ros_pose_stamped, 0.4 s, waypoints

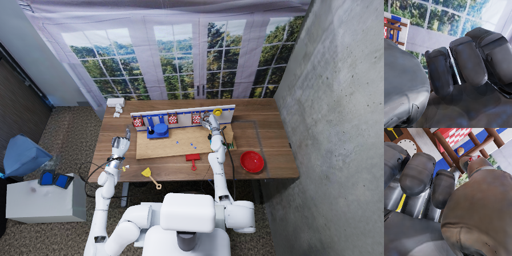R 682 -69 238, 51 68 -53, -77 64 8, 6, tips -50 -150 238, -48 -162 238, -21 -128 155, -1 -126 152, 16 -134 143. L 499 422 273, 76 51 -41, 60 -29 75, 92, tips -85 121 215, -87 229 213, -33 154 119, -11 157 116, 4 170 108. Camera -157 -15 1381, 55 0 -83, 1 -100 0
right_pose: {position: {x: 0.6819, y: -0.0687, z: 0.2376}, orientation: {x: -0.355, y: 0.800, z: 0.235, w: 0.422}}
right_gripper: {position: 0.0063}
right_thumb: {thumb_x: -0.0497, thumb_y: -0.1504, thumb_z: 0.2376}
right_index: {index_x: -0.0482, index_y: -0.1623, index_z: 0.2381}
right_middle: {middle_x: -0.0208, middle_y: -0.1281, middle_z: 0.1548}
right_ring: {ring_x: -0.0007, ring_y: -0.1263, ring_z: 0.1517}
right_little: {little_x: 0.0158, little_y: -0.1336, little_z: 0.1431}
left_pose: {position: {x: 0.4991, y: 0.4219, z: 0.2733}, orientation: {x: 0.598, y: 0.587, z: 0.536, w: 0.099}}
left_gripper: {position: 0.0922}
left_thumb: {thumb_x: -0.0855, thumb_y: 0.1206, thumb_z: 0.2148}
left_index: {index_x: -0.0874, index_y: 0.2293, index_z: 0.2125}
left_middle: {middle_x: -0.0333, middle_y: 0.1542, middle_z: 0.1190}
left_ring: {ring_x: -0.0111, ring_y: 0.1570, ring_z: 0.1164}
left_little: {little_x: 0.0043, little_y: 0.1698, little_z: 0.1076}

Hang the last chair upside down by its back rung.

right_pose: {position: {x: 0.6929, y: -0.0647, z: 0.2394}, orientation: {x: -0.350, y: 0.803, z: 0.239, w: 0.419}}
right_gripper: {position: 0.0000}
right_thumb: {thumb_x: -0.0498, thumb_y: -0.1502, thumb_z: 0.2377}
right_index: {index_x: -0.0483, index_y: -0.1625, index_z: 0.2382}
right_ring: {ring_x: -0.0007, ring_y: -0.1262, ring_z: 0.1518}
left_pose: {position: {x: 0.4990, y: 0.4218, z: 0.2733}, orientation: {x: 0.599, y: 0.587, z: 0.536, w: 0.098}}
left_gripper: {position: 0.0939}
left_thumb: {thumb_x: -0.0855, thumb_y: 0.1210, thumb_z: 0.2149}
left_index: {index_x: -0.0872, index_y: 0.2287, index_z: 0.2127}
left_middle: {middle_x: -0.0333, middle_y: 0.1541, middle_z: 0.1191}
